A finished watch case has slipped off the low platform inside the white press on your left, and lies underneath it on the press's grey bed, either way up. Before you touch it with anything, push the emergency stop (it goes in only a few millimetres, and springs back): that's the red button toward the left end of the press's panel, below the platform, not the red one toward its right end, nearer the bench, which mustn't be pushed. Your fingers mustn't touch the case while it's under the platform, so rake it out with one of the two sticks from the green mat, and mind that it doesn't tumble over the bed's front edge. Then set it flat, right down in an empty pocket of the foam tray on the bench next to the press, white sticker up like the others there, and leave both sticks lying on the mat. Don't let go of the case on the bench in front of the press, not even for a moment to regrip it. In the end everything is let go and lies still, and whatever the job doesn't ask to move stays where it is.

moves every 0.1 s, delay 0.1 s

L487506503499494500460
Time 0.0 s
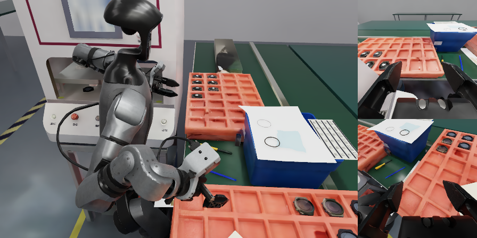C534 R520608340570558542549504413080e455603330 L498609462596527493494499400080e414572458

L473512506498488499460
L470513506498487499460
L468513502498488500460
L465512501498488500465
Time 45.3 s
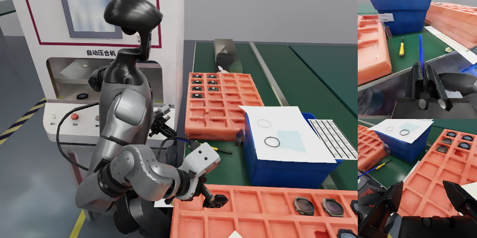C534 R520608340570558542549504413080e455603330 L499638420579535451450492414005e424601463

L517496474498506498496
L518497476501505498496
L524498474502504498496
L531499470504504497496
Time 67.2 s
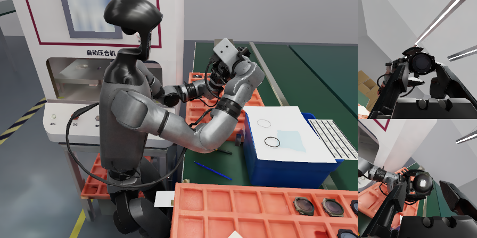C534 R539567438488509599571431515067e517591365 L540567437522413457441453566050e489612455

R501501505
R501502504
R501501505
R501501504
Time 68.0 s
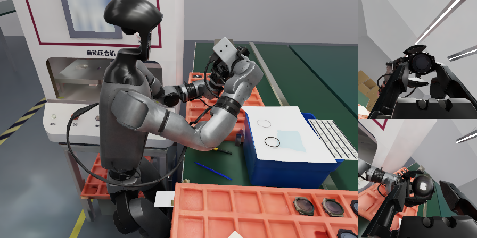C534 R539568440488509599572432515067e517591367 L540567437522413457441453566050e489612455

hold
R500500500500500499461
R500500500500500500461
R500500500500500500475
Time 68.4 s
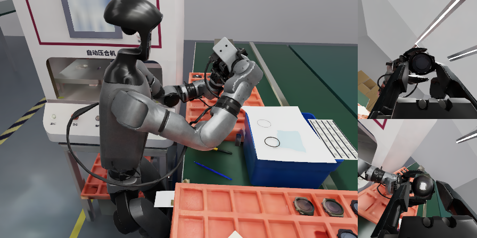C534 R539568440489509599571431515049e517591367 L540567437522413457441453566050e489612455

R500500500500500500484
R500500500500500500484
R500500500500500500484
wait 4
L500500500500500500514
L500500500500500500513
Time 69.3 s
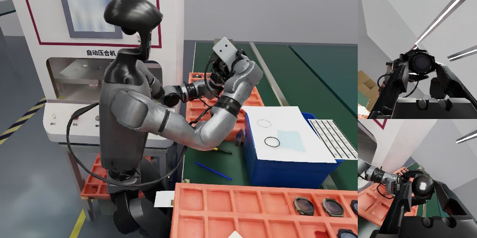C534 R539568441489509599571431514044e517591367 L540567437522413457441453566051e489612455

L500500500500500500510
hold
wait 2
R501500494 L500502500
R502499488 L499503501
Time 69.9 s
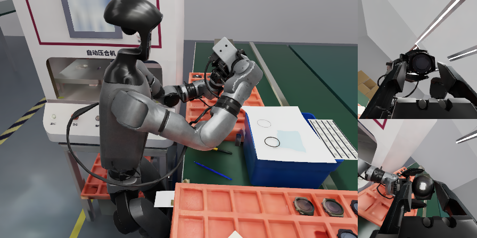C534 R539568440489509599571431515044e517591367 L540567437522413457441453566061e489612456

R502499488 L500503501
R500497487 L500503501
R502497484 L500504503e502502494
R503496481 L499503504e502502494
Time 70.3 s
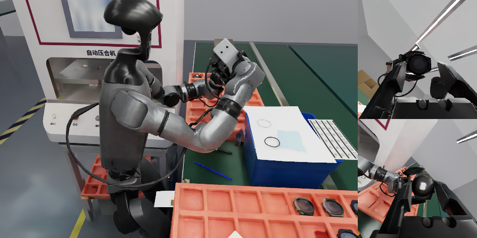C534 R539568437488510599571431516044e517592365 L540568436522413455442452565062e489612455

R505496480 L499503506
R502497484 L500504503
R498497486500500502490 L497509497503501501500
R495497485500500503490 L495512494505501500500
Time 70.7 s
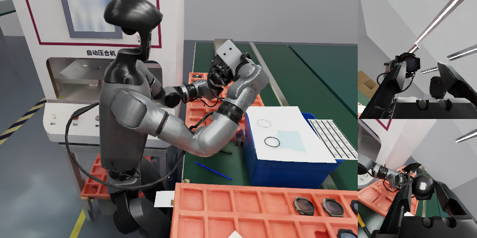C534 R540567431489510599571432515044e516592361 L539568438521412457441453565062e489612454

R494498484500500505490 L492515491507500500500
R493498485500500505490 L492517489508500500500
R493498485500500505490 L492516490508500500500
R494498487500500504490 L493514491507500500500
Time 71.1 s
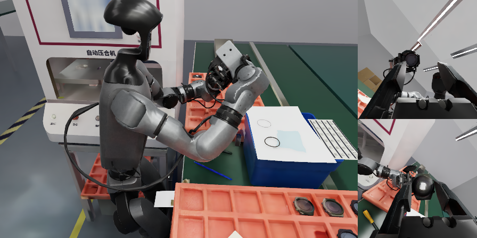C534 R538567426489510599575435515044e515593358 L537572435520416450440449562062e487613455

R495499489500501504490 L492512490506501499500
R494500491500501505490 L490510488506501499500
R494501491499501505490 L489509487507502499500
R495500492499501505490 L488508487507502499500
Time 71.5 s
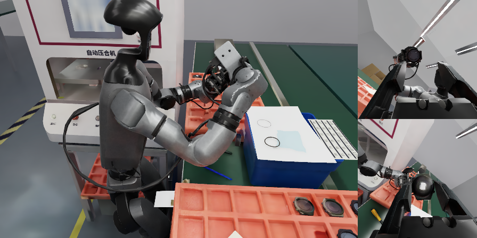C534 R536567423489510599578439515044e514593354 L534575432518419444439446558062e485615456

R495501492499502505490 L488508486507502499500
R495501492499502505490 L488508487507502499500
R496501493500501504490 L491507489505502499500e491503505
R497501495499502504490 L490507490504502499500e491503505
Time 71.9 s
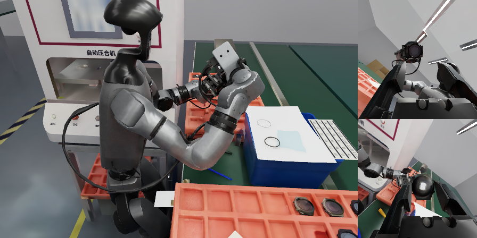C534 R534567420489511599581444515044e513594352 L530577428515424437439443554062e482616456

R497502496499502504490 L488506491503502499500
R496503497498503505490 L485505491503502499500
R496503497498503505490 L486506491504502499500
R496504496498503505490 L486506491504502499500
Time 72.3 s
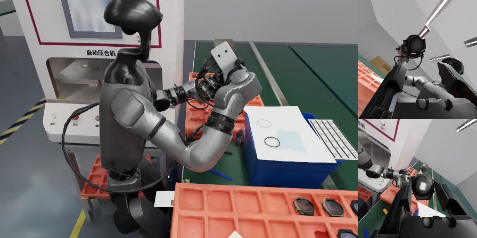C534 R532568420491512599584448514044e513594351 L526579425512427432438441552062e479617457

R496504496498502505490 L486506490504502499500
R496504496498503505490 L486507490504502500500
R497505498497503506490 L486508491504502501500
R497506499496504506490 L485509492503502501500
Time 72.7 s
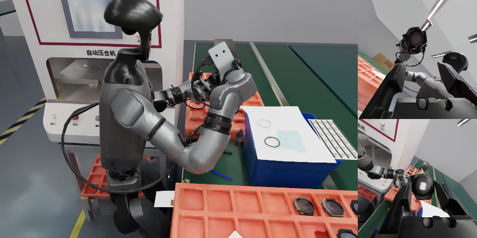C534 R531569419492514599587452514044e512594349 L521580421510431428438439549062e476619457

R497507500496504506490 L485509492503502501500
R497507500496504506490 L486509492503502501500
R497507500496504506490 L486510492503502501500
R497508500496504506490 L486511492503502502500
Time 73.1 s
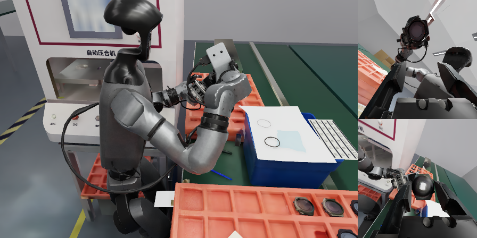C534 R529571419494519598590459513044e512594349 L516583419508435425438438548062e473620457

R499505500497503504490 L490508495503502502500e489501504
R500507501497504504490 L491509495503501502500e489500505
R500510503495505505490 L490510495502501502500
R499513504494505506490 L487511495502501503500
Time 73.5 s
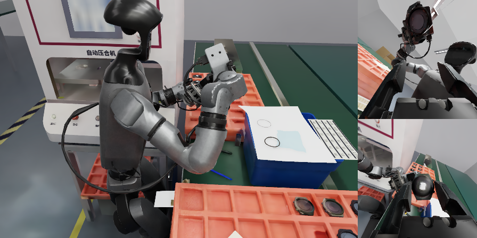C534 R528573420497522597593464511044e512593349 L512585416507439421439435546062e469621458

R499514505493505507490 L487511495503501503500
R499514504494504506490 L489511495503501503500
R500516504494504506490 L489512496503500502500
R501517505493505506490 L488513497504500503500
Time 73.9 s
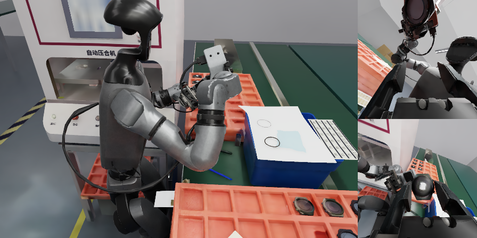C534 R527577421500529596595471509044e513592350 L508588415507441419441433544062e465621458

R502518506492505506490 L487513497504500503500
R502519506492505506490 L488512498503500503500
R503517504494505506490 L490510499502499502500
R503517505494504505490 L491510500502499502500
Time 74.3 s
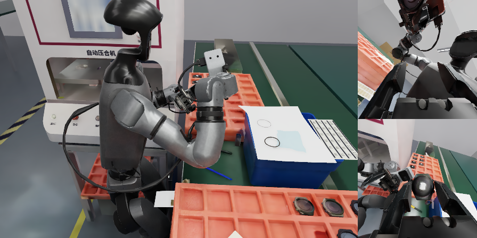C534 R527582423503537593597477506044e514592352 L504592414507445417442430541062e460622458

R503517505494504505490 L491509501502498502500
R504518505493504504490 L491510502503498503500
R505519505493505505490 L490510502502498503500
R506519505493505505490 L490510502502498502500
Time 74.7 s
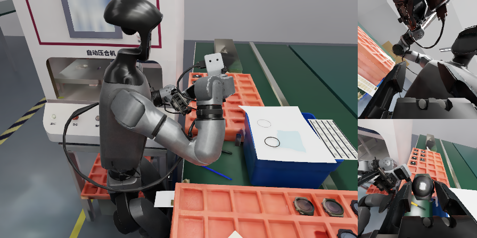C534 R527587426503543590598482505044e515592355 L501594414509448415443428538062e456622459

R505516504494505504490e502497501 L492509502502498502500
R506516504494505503490e501496500 L493508502502498502500
R503518504494503504490 L493508503501498502500
R503518507495503504490 L492508503501497503500
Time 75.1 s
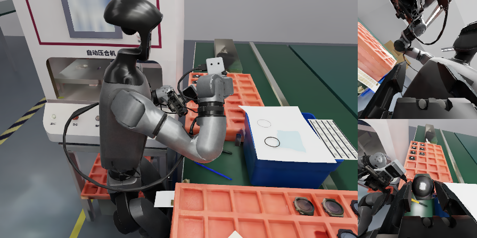C534 R528593427506550587599486501044e516592356 L498597414510450414443426536062e452621459

R503517507495503503490 L492508503501497503500
R503518506494503503490 L492507503501498502500
R505518505494504503490 L492508503502498502500
R505517505495504502490 L492508503502498502500
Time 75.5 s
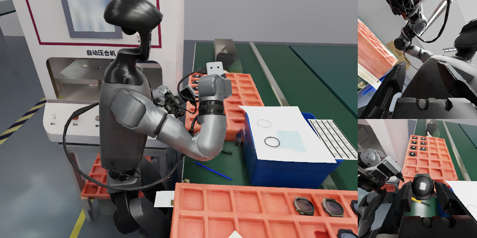C534 R528598430505555583600490500044e516592359 L496599415513452413443425533062e448620459

R504516505495504502490e501497502 L492507504501497503500
R503516506495503502490e502496501 L493506504501497503500
R498516508496501503490 L493506505501497503500
R498516509496502503490 L494506505501498502500
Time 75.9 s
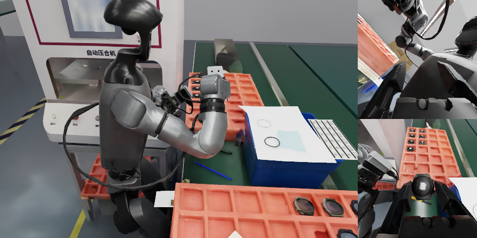C534 R529603432507560580600492497044e516592361 L493600416515454413443424530062e444619459

R498516509496502502490 L494507505501498502500
R500517507496503502490 L493507504501498502500
R500516506496503502490e501499504 L493507504501497503500
R501513505497502501490e501496501 L494505504501497503500
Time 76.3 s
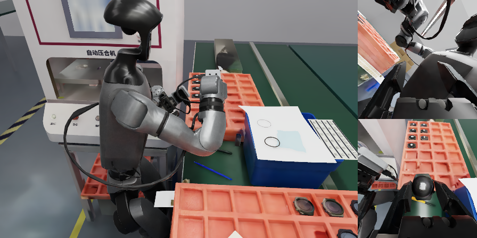C534 R528608435507564577600494496044e516593364 L491602417516455412442423528062e442618460

R497512505497501502490 L495505504501498503500
R496512508498501502490 L495505505501498502500
R495513508498501502490 L495505505501498502500
R494514508497501502490 L494505506501498503500
